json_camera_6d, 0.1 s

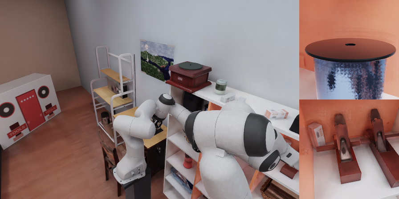R 648 275 820, 66 49 57, 39 43 -82, 55. L 623 310 1103, 88 43 -23, -41 41 -81, 76. Camera 842, 0 -88 -47
{"right": {"position": [0.648, 0.275, 0.820], "rotation": [0.641, -0.761, -0.096, 0.386, 0.428, -0.818], "gripper": 0.055}, "left": {"position": [0.623, 0.310, 1.103], "rotation": [0.255, -0.806, -0.535, -0.411, 0.411, -0.814], "gripper": 0.076}}

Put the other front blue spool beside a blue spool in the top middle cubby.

{"right": {"position": [0.648, 0.275, 0.820], "rotation": [0.641, -0.762, -0.094, 0.387, 0.427, -0.817], "gripper": 0.055}, "left": {"position": [0.557, 0.306, 1.091], "rotation": [0.262, -0.777, -0.573, -0.469, 0.416, -0.779], "gripper": 0.078}}
